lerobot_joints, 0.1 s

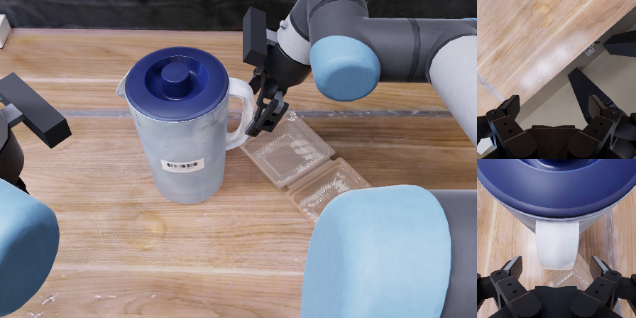R joints -181 -70 93 -112 -65 -91, 607 -17 199, 0 42 -91, 100 1 0, 85. L joints -204 -117 115 -88 -89 19, 330 254 316, 0 1 -100, -68 -74 -1, 85. Camera 26 -3 862, 59 1 -81, 1 -100 0
{"right_j1.pos": -180.6, "right_j2.pos": -70.1, "right_j3.pos": 92.6, "right_j4.pos": -112.1, "right_j5.pos": -65.0, "right_j6.pos": -90.8, "right_grip.pos": 100, "left_j1.pos": -204.3, "left_j2.pos": -116.8, "left_j3.pos": 115.3, "left_j4.pos": -88.4, "left_j5.pos": -89.4, "left_j6.pos": 18.7, "left_grip.pos": 100}

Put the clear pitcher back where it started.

{"right_j1.pos": -181.3, "right_j2.pos": -70.7, "right_j3.pos": 92.1, "right_j4.pos": -110.7, "right_j5.pos": -64.2, "right_j6.pos": -91.6, "right_grip.pos": 100, "left_j1.pos": -204.3, "left_j2.pos": -116.8, "left_j3.pos": 115.3, "left_j4.pos": -88.4, "left_j5.pos": -89.4, "left_j6.pos": 18.7, "left_grip.pos": 100}
